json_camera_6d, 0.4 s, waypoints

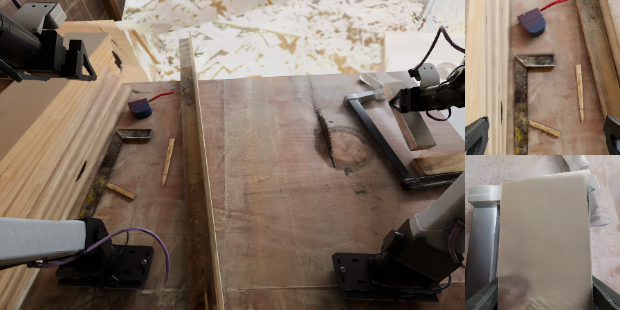R 529 -165 681, -6 -11 99, 99 -11 4, 54. L -324 -157 427, 3 8 100, 100 2 -3, 89. Camera 562, -2 -59 -81
{"right": {"position": [0.529, -0.165, 0.681], "rotation": [-0.104, -0.987, -0.119, 0.993, -0.110, 0.045], "gripper": 0.054}, "left": {"position": [-0.324, -0.157, 0.427], "rotation": [0.025, -0.996, 0.082, 0.999, 0.023, -0.030], "gripper": 0.089}}

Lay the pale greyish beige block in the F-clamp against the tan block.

{"right": {"position": [0.593, -0.160, 0.697], "rotation": [-0.106, -0.989, -0.105, 0.992, -0.112, 0.051], "gripper": 0.014}, "left": {"position": [-0.323, -0.157, 0.427], "rotation": [0.025, -0.996, 0.080, 0.999, 0.023, -0.031], "gripper": 0.089}}
